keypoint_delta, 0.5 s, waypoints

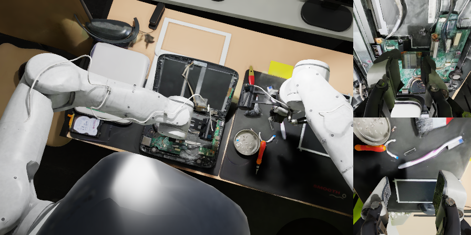R 294 872 178, 0 100 0, 25 0 97, 60. L -2 1003 131, 0 100 0, -25 0 -97, 25. Camera 1045, 0 99 17, 100 0 0

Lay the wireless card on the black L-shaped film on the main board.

R500500500501500504499500496 L501503500502500510496500490
